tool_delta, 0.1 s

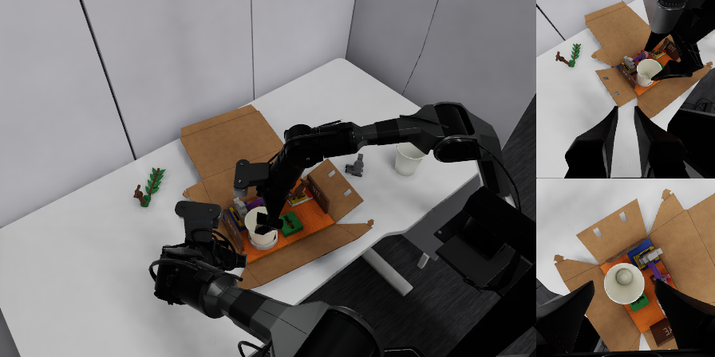R -13 762 551, -34 94 1, 4 0 100, 94. L -102 708 423, 8 77 63, 99 0 -13, 23. Camera 879, 0 76 64, 100 0 0

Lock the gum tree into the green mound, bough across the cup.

R501500495500501500501 L500500500500500500501
